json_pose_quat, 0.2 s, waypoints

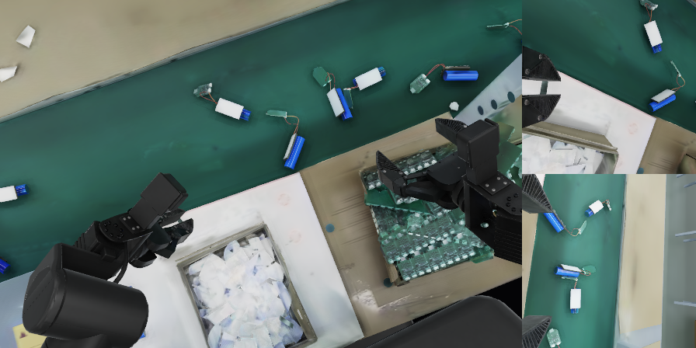R 368 -213 211, 79 16 -60, 17 -98 -3, 108. L 370 177 117, 19 -43 -88, -91 -42 0, 17. Camera 192 94 1030, 22 -8 -97, -33 -94 0
{"right": {"position": [0.368, -0.213, 0.211], "rotation": [0.053, -0.891, -0.071, -0.446], "gripper": 0.108}, "left": {"position": [0.370, 0.177, 0.117], "rotation": [0.132, 0.817, -0.524, 0.201], "gripper": 0.017}}

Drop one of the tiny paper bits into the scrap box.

{"left": {"position": [0.338, 0.162, 0.124], "rotation": [0.134, 0.813, -0.528, 0.204], "gripper": 0.011}}
